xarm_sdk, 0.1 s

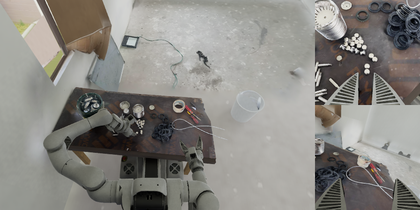R 368 -255 177, 93 2 -36, 13 -94 30, 119. L 469 136 65, 25 -24 -94, -70 -71 0, 31. Camera -146 -13 1354, 55 -2 -83, -1 -100 2
right.set_servo_cartesian([368.2, -254.7, 176.8, 139.5, -62.1, 45.0])
right.set_gripper_position(843)
left.set_servo_cartesian([468.8, 136.1, 64.9, -180.0, -20.4, -44.8])
left.set_gripper_position(222)

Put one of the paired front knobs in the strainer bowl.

left.set_servo_cartesian([472.8, 130.2, 48.8, -180.2, -20.3, -44.7])
left.set_gripper_position(232)
